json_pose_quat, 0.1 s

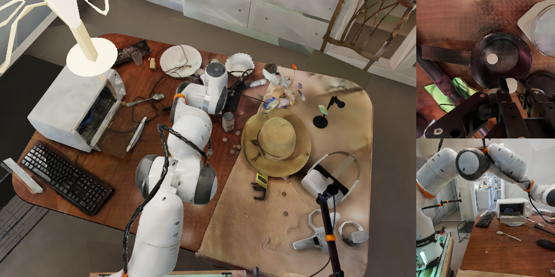R 774 -203 89, 16 -4 -99, -93 33 -16, 18. Camera 39 -172 1251, 45 1 -89, -1 -100 -1
{"arm": {"position": [0.774, -0.203, 0.089], "rotation": [0.055, -0.576, 0.814, -0.061], "gripper": 0.018}}

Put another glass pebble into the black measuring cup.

{"arm": {"position": [0.789, -0.208, 0.049], "rotation": [0.048, -0.569, 0.818, -0.072], "gripper": 0.000}}
